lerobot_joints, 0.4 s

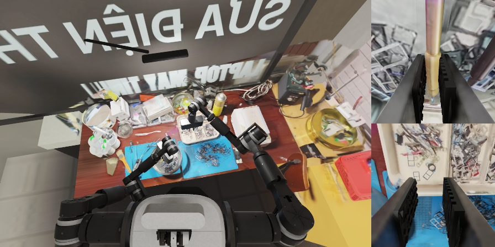R joints -27 95 38 -56 44 103 34, 557 -60 143, 1 1 -100, 21 -98 -1, 21. L joints -104 -106 144 -93 -4 127 -5, 381 140 25, -14 17 -97, -79 -61 1, 11. Camera 72 -38 1249, 43 2 -90, 0 -100 -2
{"right_j1.pos": -27.2, "right_j2.pos": 95.1, "right_j3.pos": 37.9, "right_j4.pos": -56.2, "right_j5.pos": 44.0, "right_j6.pos": 102.5, "right_j7.pos": 33.9, "right_grip.pos": 26, "left_j1.pos": -104.3, "left_j2.pos": -106.2, "left_j3.pos": 143.9, "left_j4.pos": -93.0, "left_j5.pos": -4.1, "left_j6.pos": 127.4, "left_j7.pos": -5.0, "left_grip.pos": 13}

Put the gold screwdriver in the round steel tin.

{"right_j1.pos": -27.2, "right_j2.pos": 95.1, "right_j3.pos": 37.9, "right_j4.pos": -56.2, "right_j5.pos": 44.0, "right_j6.pos": 102.5, "right_j7.pos": 33.9, "right_grip.pos": 26, "left_j1.pos": -104.3, "left_j2.pos": -106.2, "left_j3.pos": 143.9, "left_j4.pos": -93.0, "left_j5.pos": -4.1, "left_j6.pos": 127.4, "left_j7.pos": -5.0, "left_grip.pos": 31}
